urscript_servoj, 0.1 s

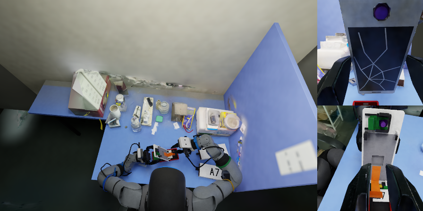R joints -51 -59 25 -21 47 35 69, 216 -29 221, -18 84 -52, 98 21 1, 17. L joints -29 60 -77 4 -73 -62 -47, 206 41 165, 19 -91 36, -98 -19 4, 64. Camera 6 42 1026, 50 2 -87, 8 -100 2
servoj([-0.8896, -1.0239, 0.4354, -0.3695, 0.8253, 0.6156, 1.1959]) # right
rq_move(201) # right
servoj([-0.5107, 1.0490, -1.3396, 0.0778, -1.2685, -1.0735, -0.8240]) # left
rq_move(57) # left

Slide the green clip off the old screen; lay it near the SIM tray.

servoj([-0.8626, -1.0441, 0.3832, -0.3783, 0.8856, 0.6195, 1.1980]) # right
servoj([-0.5208, 1.0033, -1.3129, 0.0664, -1.2698, -1.1183, -0.8153]) # left
rq_move(94) # left
